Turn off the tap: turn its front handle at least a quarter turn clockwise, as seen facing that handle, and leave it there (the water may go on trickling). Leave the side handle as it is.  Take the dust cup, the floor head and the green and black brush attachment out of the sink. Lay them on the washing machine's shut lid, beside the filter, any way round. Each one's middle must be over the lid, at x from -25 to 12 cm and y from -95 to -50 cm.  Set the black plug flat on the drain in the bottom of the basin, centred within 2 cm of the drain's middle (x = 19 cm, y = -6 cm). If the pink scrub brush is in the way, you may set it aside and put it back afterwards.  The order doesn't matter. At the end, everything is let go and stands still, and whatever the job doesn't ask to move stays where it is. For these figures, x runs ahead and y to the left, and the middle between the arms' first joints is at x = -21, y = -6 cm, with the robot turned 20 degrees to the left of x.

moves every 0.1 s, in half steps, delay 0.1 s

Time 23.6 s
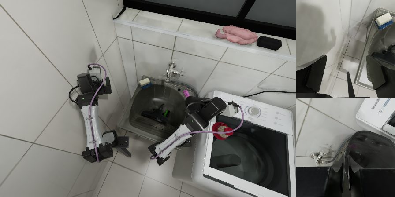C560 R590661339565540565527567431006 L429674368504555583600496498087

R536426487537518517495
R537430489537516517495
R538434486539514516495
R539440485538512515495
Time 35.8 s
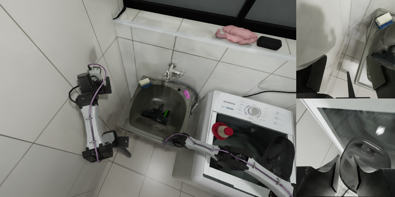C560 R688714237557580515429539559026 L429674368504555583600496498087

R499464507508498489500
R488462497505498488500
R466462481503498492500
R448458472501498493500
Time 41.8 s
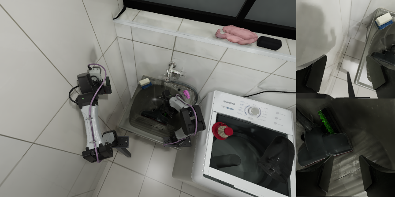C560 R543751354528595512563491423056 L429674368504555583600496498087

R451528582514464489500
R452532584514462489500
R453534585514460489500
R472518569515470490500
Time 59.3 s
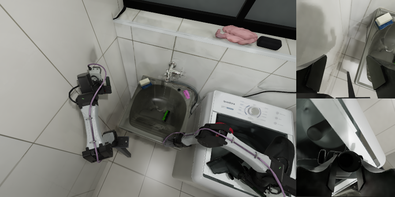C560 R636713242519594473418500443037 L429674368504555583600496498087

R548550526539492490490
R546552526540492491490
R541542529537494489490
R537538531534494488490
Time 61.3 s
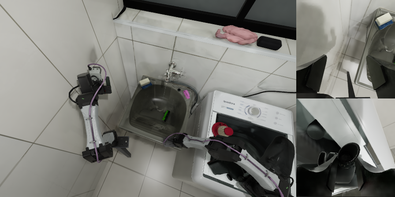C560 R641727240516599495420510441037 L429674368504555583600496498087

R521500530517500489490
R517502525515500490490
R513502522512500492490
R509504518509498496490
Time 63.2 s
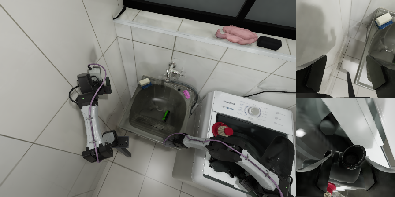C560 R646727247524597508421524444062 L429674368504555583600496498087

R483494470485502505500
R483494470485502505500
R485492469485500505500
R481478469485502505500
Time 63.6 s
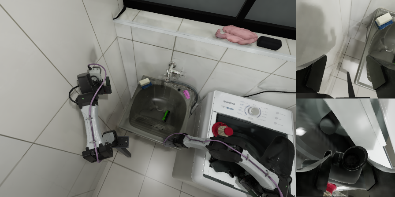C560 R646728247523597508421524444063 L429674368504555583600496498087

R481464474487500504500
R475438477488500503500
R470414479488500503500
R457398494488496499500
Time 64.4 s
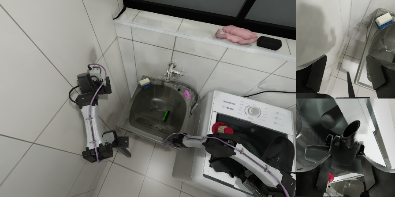C560 R640712248526597502425521438063 L429674368504555583600496498087

R422460558488468497500
R430474561488468497500
R436478565488466497500
R444480572487466495495
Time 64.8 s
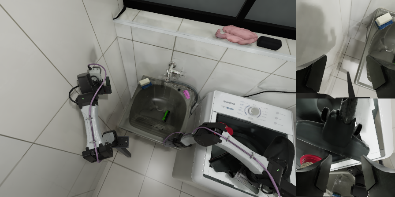C560 R627707257526596501434519428063 L429674368504555583600496498087

R451482573486466494495
R454488574486466494500
R455492573484468494500
R460498573484470494500
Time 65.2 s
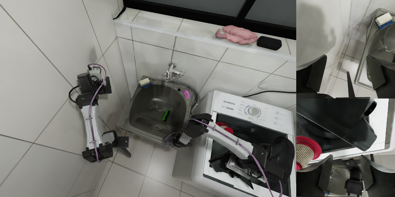C560 R618706270527596502447517417059 L429674368504555583600496498087

R463500569483472493500
R465504566482472491500
R468506562483474488500
R473510562482474486500
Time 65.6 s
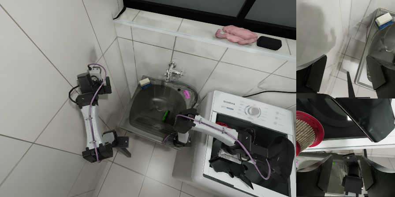C560 R610708285528596503462514408059 L429674368504555583600496498087

R476512561484476486500
R479516562488478484495
R483518562489480483495
R486518562490480480500
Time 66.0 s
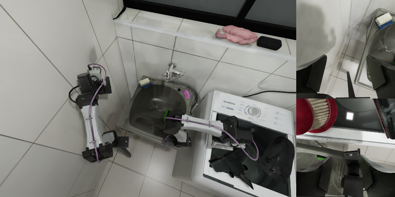C560 R603712298530595505481512403056 L429674368504555583600496498087

R490518565492480479500
R494518565496480478500
R497518566499482476500
R499516567502482477500
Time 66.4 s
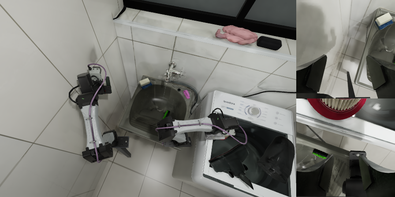C560 R597717310533594510500510401055 L429674368504555583600496498087

R502514572504482476500
R506510575506484477495
R507510579509484478495
R508506581512486479500
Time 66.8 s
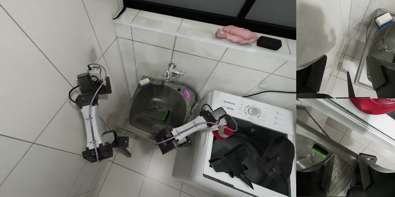C560 R591722324535592518521512403050 L429674368504555583600496498087

R507504583514484478500
R506504586515484480500
R505504589515484480500
R505504593515486480500
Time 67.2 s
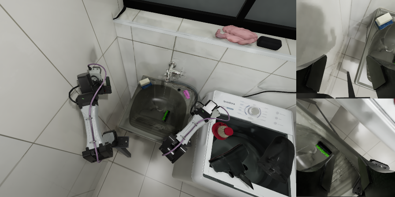C560 R587724336535589528537515408050 L429674368504555583600496498087

R504504594515486480500
R503504597515486480500
R501504598516486479500
R500502600518486478495
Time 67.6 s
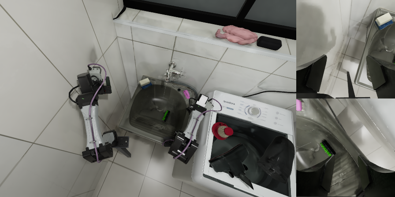C560 R583728347533588533549514414050 L429674368504555583600496498087

R500502600519486475495
R498504601519488475500
R496504602521488474500
R497504604523488473500
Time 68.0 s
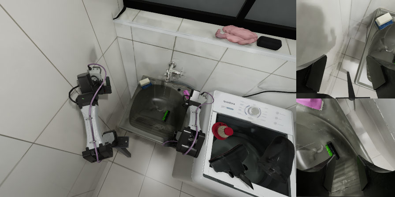C560 R578733359533586540561512422046 L429674368504555583600496498087

R495502605526488472500
R494502607528486471500
R493500608529486468500
R494498610531486467495
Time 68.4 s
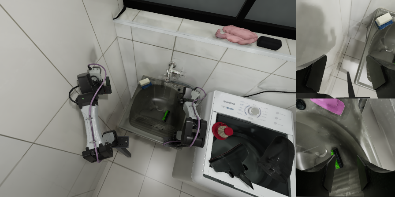C560 R574738372535581547570510430046 L429674368504555583600496498087

R494494610534486465495
R494490612536486465500
R495488614538486464500
R504478589533492473500
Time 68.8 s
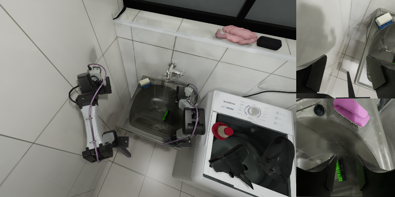C560 R569743385538573557579506439041 L429674368504555583600496498087

R507474583534492474500
R510470580532494475500
R505478578529492477500
R505478560524494481500
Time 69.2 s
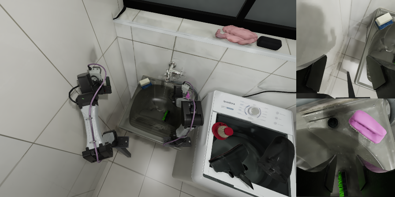C560 R569746394540564565584503445041 L429674368504555583600496498087

R507468559525496483500
R508466558526496485500
R507472555522498487500
R506472553521498488500
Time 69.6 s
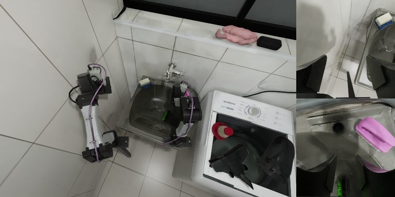C560 R568748399540560569586501449041 L429674368504555583600496498087

R506466553522498487500
R505462556523498489500
R505462556523498489500
R504462554522498489500
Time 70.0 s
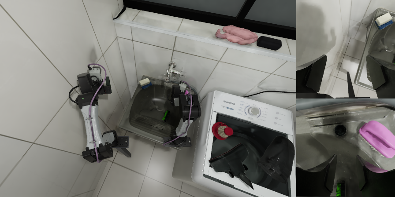C560 R569750401540557571587499452041 L429674368504555583600496498087

R503462547521500492500
R504462540519500493500
R502460537520502495500
R503462534518502496500
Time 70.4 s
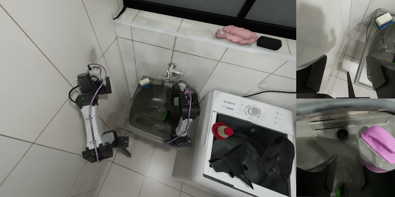C560 R569750404540555573588498453041 L429674368504555583600496498087

R503464534518502496500
R502464532518502496500
R502468528515502495500
R504478518510502497500
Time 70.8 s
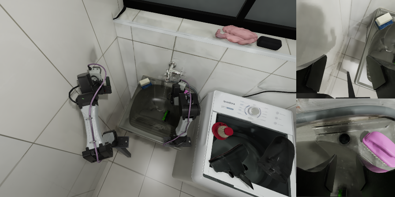C560 R569747406540552575588499453041 L429674368504555583600496498087

R504488509505502497500
R504496503
hold
R501502497
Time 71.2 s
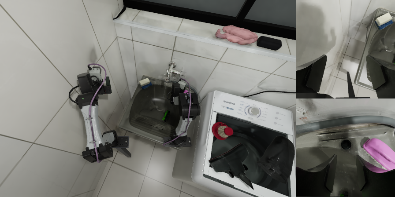C560 R569745408542548577588500452041 L429674368504555583600496498087

R501504497
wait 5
R503506505
R506512513
R512516525
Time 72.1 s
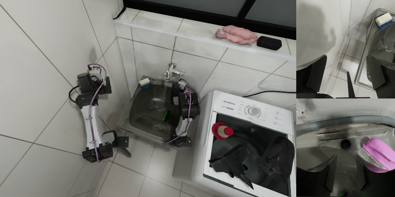C560 R569746408542549577588499452041 L429674368504555583600496498087

R516512532
R516506532
R512500525
R509498522
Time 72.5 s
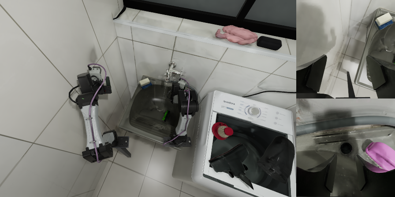C560 R571749412543549575587498451041 L429674368504555583600496498087

R508500521
R511502522
R511504522
R511504522
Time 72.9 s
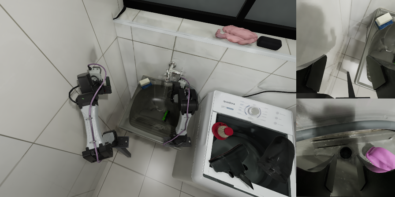C560 R572750414543549576587498451041 L429674368504555583600496498087

R507502519
R504500513
R504498509
R504498507
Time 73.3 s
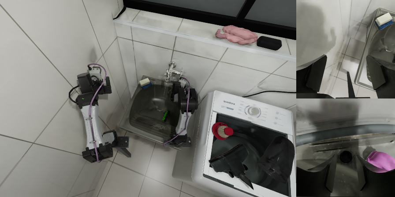C560 R573750416543549576587498451041 L429674368504555583600496498087

R503498505
R503498505
R500498504
R499498503
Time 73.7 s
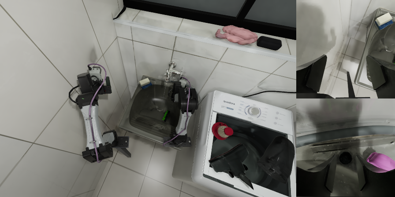C560 R574750416542549576588499452041 L429674368504555583600496498087

hold
hold
hold
hold
R502500499500500500460
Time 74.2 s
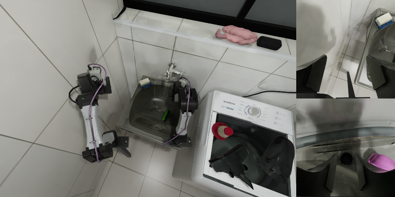C560 R573750417542549577588500452041 L429674368504555583600496498087

R500500500500500500460
R500500500500500500476
R500500500500500500476
R500500500500500500476
R497494495
R495486489
R488474475505500502490
R480462459511500504490
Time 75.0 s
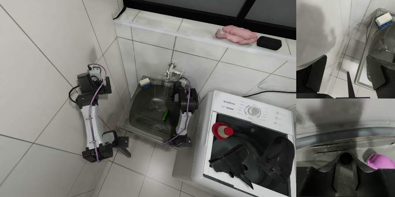C560 R574750417542549577588500452025 L429674368504555583600496498087

R468454440520504508490
R456450437530506512490
R439466448529514515490
R434482456525522515490
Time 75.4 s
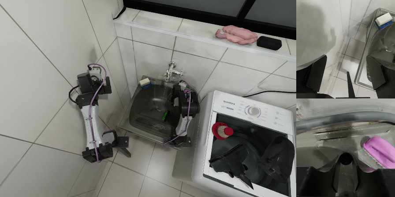C560 R569748407540546579588504453025 L429674368504555583600496498087

R434500470519528511490
R443516470511530508490
R455540466504528503490
R462558463496526497490
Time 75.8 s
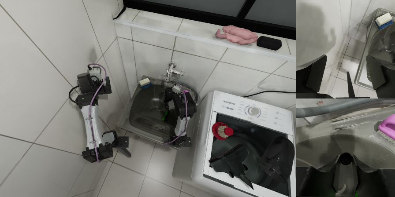C560 R556748404542542580585512449025 L429674368504555583600496498087

R463564465495522494490
R462558467496516491490
R465558470497512490490
R466562472496508491490
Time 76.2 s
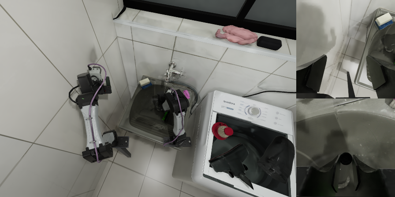C560 R547760400547545576583507444025 L429674368504555583600496498087

R464560477498504492490
R460558482500500496490
R457558481500498496490
R456558479499498498490
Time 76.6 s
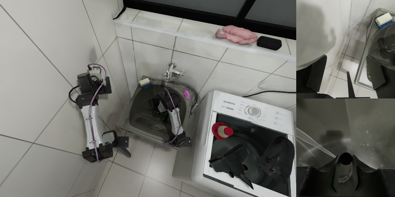C560 R540771397547547575584502446025 L429674368504555583600496498087

R460556477499498498490
R468552476499500498490
R480542477
R495536485501504497490
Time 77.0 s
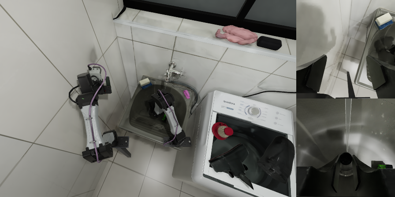C560 R533781394543549576587501451025 L429674368504555583600496498087

R505532491
R509530496501506497490
R511524495500506496490
R512518497501506497490
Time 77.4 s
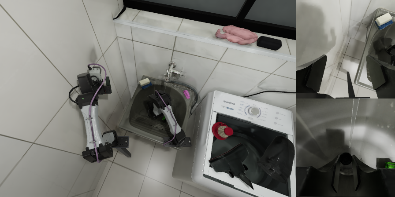C560 R531787394542549576587501451025 L429674368504555583600496498087

R513516494
R514520493498504496490
R514522493497504495490
R515522495497504495490
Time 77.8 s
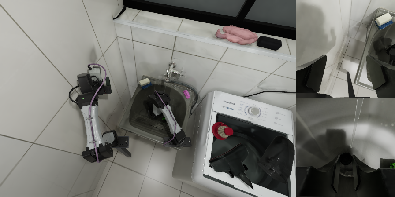C560 R531790395542549577587502451025 L429674368504555583600496498087

R516520492497504495490
R515514490497504495490
R515508490497502495490
R513506489496502495490
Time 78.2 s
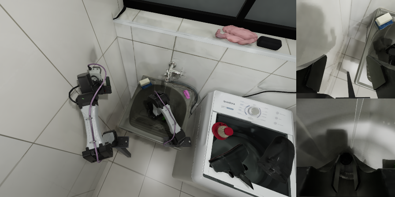C560 R531791395542548577587503451025 L429674368504555583600496498087

R514506489496502495490
R514508487495502494490
R512508488495502494490
R512508488495502494490
R512506488496502495490
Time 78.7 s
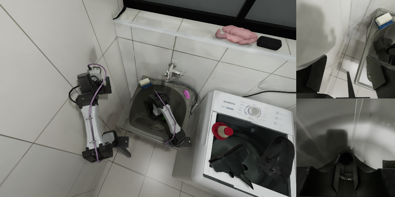C560 R532791396542548577587503451025 L429674368504555583600496498087

R510504488496502495490
R510504488496502495490
R509504491
R506502495
R505500496
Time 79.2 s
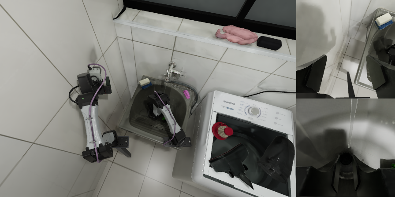C560 R533792395543549576587501450025 L429674368504555583600496498087

hold
hold
hold
hold
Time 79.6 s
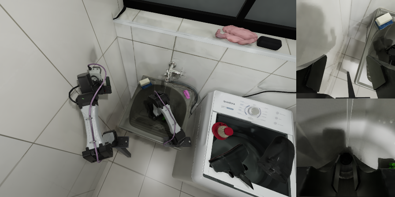C560 R533792394544549575586499450025 L429674368504555583600496498087

R497498504
R497498504
R497498504
R497498504
hold
R497498504501500502523
R499498503501500502523
R497498504501500502520
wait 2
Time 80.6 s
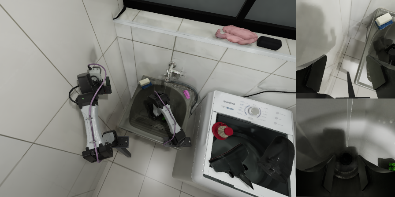C560 R533792394544549575586499450047 L429674368504555583600496498087

hold
R497498504
R496486500
R494476496
R490454489498500501500
R487434482496498502500
R492426470485498505500
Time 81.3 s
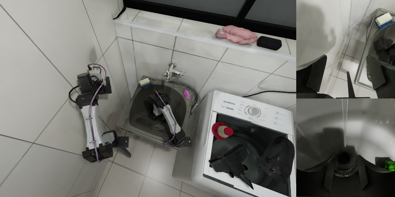C560 R534790393545550574586498449047 L429674368504555583600496498087

R497432453470494508500
R506456435457490508508
R514480420448488508508
R521500407440490505509
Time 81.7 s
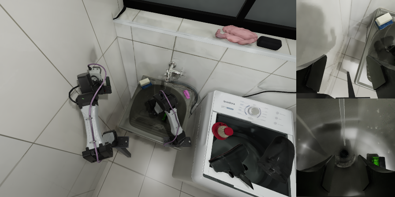C560 R533776388541560569587497451054 L429674368504555583600496498087

R523506397436492502505
R517508398444494503507
R511510404451498504505
R509514413460502504500
